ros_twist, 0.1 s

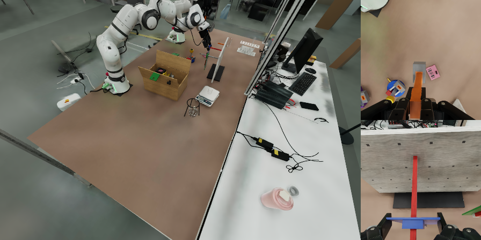R 508 162 207, 56 7 -82, 12 -99 -1, 75. L 328 416 336, 6 -8 -100, 82 57 1, 15. Camera 847 -1159 868, -23 55 -81, 88 47 7

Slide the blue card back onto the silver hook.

right_twist: {linear: {x: 0.000, y: 0.001, z: 0.004}, angular: {x: 0.00, y: 0.00, z: 0.00}}
right_gripper: {position: 0.035}
left_twist: {linear: {x: 0.000, y: 0.000, z: 0.000}, angular: {x: 0.00, y: 0.00, z: 0.00}}
left_gripper: {position: 0.000}
